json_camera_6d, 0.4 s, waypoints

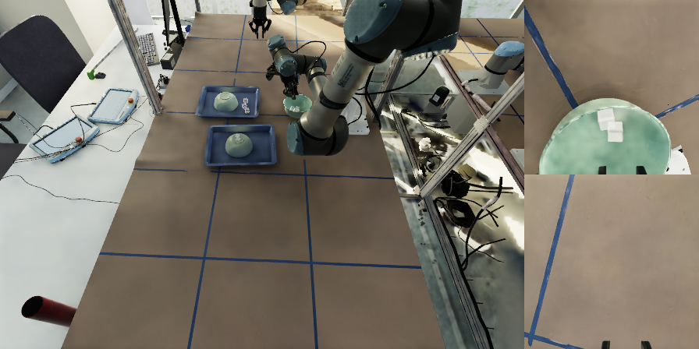R -12 -836 1626, 0 59 81, 98 -17 13, 30. L 168 -408 1390, 36 51 78, 41 -84 36, 30. Camera 999, 0 -59 -81
{"right": {"position": [-0.012, -0.836, 1.626], "rotation": [-0.215, -0.790, 0.575, 0.977, -0.174, 0.126], "gripper": 0.030}, "left": {"position": [0.168, -0.408, 1.390], "rotation": [-0.840, -0.188, 0.509, 0.405, -0.841, 0.358], "gripper": 0.030}}

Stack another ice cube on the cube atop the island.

{"right": {"position": [-0.012, -0.836, 1.626], "rotation": [-0.215, -0.790, 0.574, 0.977, -0.175, 0.126], "gripper": 0.030}, "left": {"position": [0.197, -0.364, 1.457], "rotation": [-0.848, -0.174, 0.500, 0.378, -0.860, 0.343], "gripper": 0.035}}
